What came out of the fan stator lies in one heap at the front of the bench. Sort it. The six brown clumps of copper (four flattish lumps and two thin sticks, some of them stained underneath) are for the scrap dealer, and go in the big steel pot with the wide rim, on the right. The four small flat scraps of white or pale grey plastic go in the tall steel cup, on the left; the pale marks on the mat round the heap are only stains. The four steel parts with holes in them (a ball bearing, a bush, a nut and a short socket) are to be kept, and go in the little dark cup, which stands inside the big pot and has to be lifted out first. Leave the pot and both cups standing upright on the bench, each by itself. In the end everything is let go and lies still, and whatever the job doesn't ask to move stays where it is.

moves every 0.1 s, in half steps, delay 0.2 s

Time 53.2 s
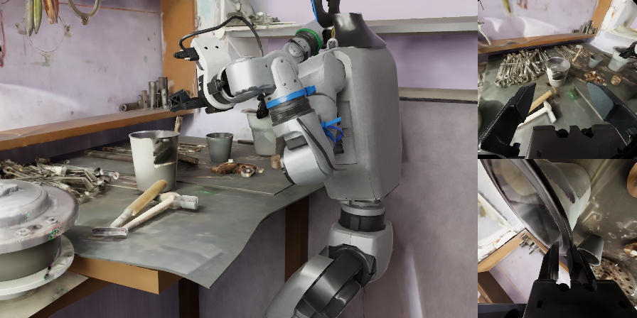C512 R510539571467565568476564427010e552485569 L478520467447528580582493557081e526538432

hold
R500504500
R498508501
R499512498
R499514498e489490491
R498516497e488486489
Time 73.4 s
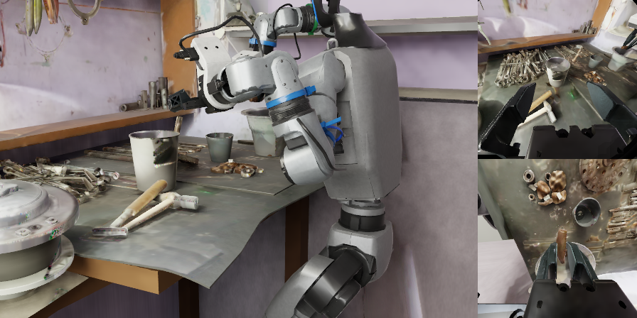C512 R511528567485599494420491559014e560480568 L478520467447528580582493557081e526538432

R540518584494494499490
R523536554493494497490
R509566520492494496490
R500588503492496499490
R494602487489496498490
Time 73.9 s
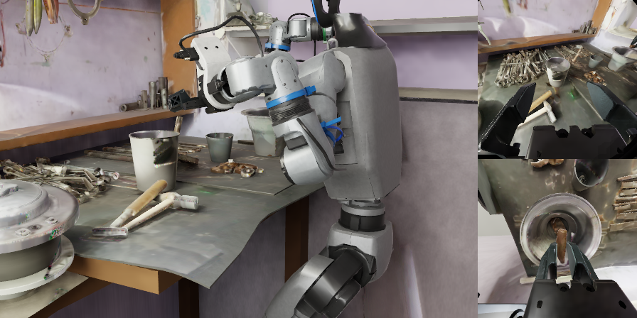C512 R520534586486598490419494558014e568485571 L478520467447528580582493557081e526538432

R493604483486496498490
R491588484489496498490
R493572490493498500490e485544510
R494540492e493530507
R489514495
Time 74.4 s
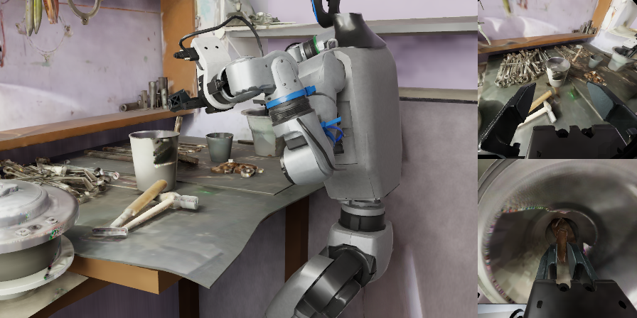C512 R520556584490598483417502556014e564492574 L478520467447528580582493557081e526538432

R485494496499498506514
R491498494497500502512
R493498493497500502509
R494500492
R497500495
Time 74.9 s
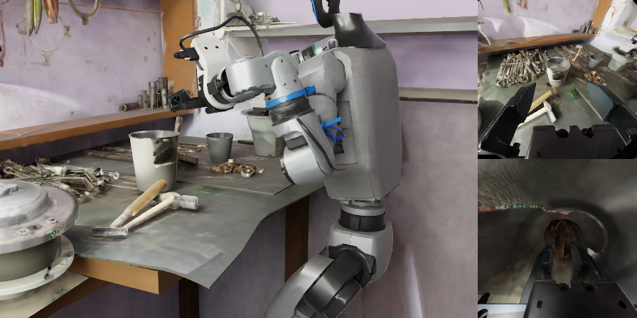C512 R520558584489598483417501556025e564495574 L478520467447528580582493557081e526538432

R498500494
R499500496
hold
hold
hold
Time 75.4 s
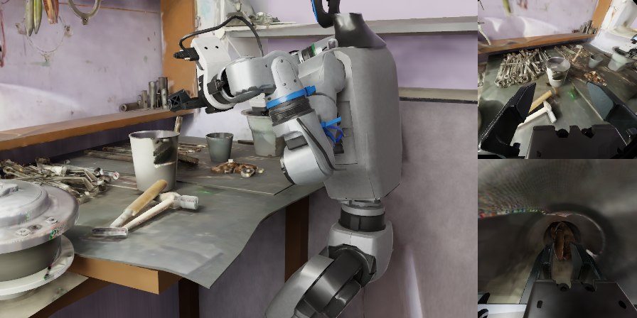C512 R519557584488598482417500556025e564495574 L478520467447528580582493557081e526538432

R501472502504500502500
R501442504508500504500
R503402508512502506500
R504384509515502507500
R502390503513502505500
R502406496512502504500
